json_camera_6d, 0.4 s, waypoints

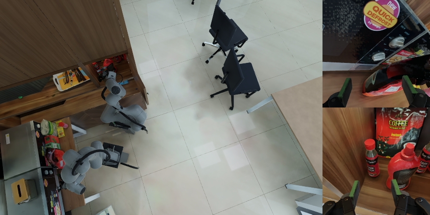R -524 -312 1631, -52 -53 67, 81 -55 19, 62. L -1021 701 1809, -89 -19 42, 0 -91 -41, 91. Camera 2121, 0 -30 -95
{"right": {"position": [-0.524, -0.312, 1.631], "rotation": [-0.269, -0.648, -0.713, 0.814, -0.549, 0.192], "gripper": 0.062}, "left": {"position": [-1.021, 0.701, 1.809], "rotation": [-0.455, 0.367, -0.811, -0.002, -0.911, -0.412], "gripper": 0.091}}

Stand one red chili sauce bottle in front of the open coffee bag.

{"right": {"position": [-0.482, -0.374, 1.666], "rotation": [-0.273, -0.634, -0.724, 0.815, -0.552, 0.175], "gripper": 0.063}, "left": {"position": [-1.021, 0.701, 1.809], "rotation": [-0.453, 0.368, -0.812, -0.002, -0.911, -0.412], "gripper": 0.091}}
